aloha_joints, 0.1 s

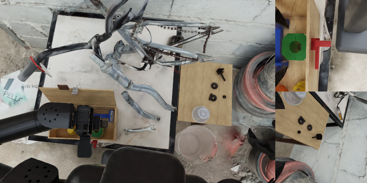R joints 35 -9 -56 -139 -4 41 73, 267 -444 171, 76 31 -58, 39 -92 1, 94. L joints -40 73 -70 -140 -40 -19 -80, 209 203 62, 1 1 -100, -6 100 1, 74. Camera 155 13 1051, 22 2 -98, 9 -100 0
[-0.691, 1.275, -1.227, -2.438, -0.698, -0.339, -1.400, 0.78, 0.618, -0.153, -0.986, -2.421, -0.063, 0.714, 1.266, 1.00]

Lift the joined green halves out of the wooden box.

[-0.674, 1.258, -1.244, -2.410, -0.727, -0.340, -1.382, 0.83, 0.618, -0.153, -0.986, -2.421, -0.063, 0.714, 1.266, 1.00]
